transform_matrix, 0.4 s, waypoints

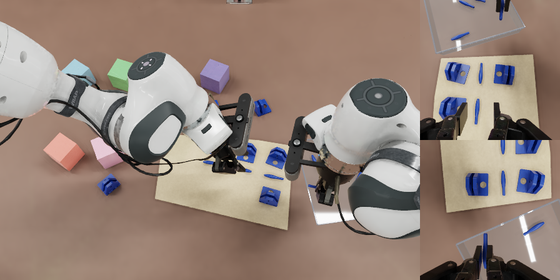R 297 -177 103, 0 0 -100, 97 -24 0, 7. L 358 1 94, -7 -45 -89, -99 17 -1, 36. Camera 2 13 876, 46 7 -88, 5 -100 -5
right matrix: 0.239 0.971 0.004 0.297 0.971 -0.239 0.004 -0.177 0.005 0.002 -1.000 0.103; gripper: 0.007
left matrix: -0.153 -0.986 -0.069 0.358 -0.875 0.167 -0.455 0.001 0.460 -0.009 -0.888 0.094; gripper: 0.036

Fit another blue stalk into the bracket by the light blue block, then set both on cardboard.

right matrix: 0.208 0.978 0.002 0.254 0.978 -0.208 0.002 -0.069 0.002 0.001 -1.000 0.068; gripper: 0.000
left matrix: -0.118 -0.992 -0.052 0.387 -0.920 0.129 -0.371 0.092 0.375 0.004 -0.927 0.122; gripper: 0.035
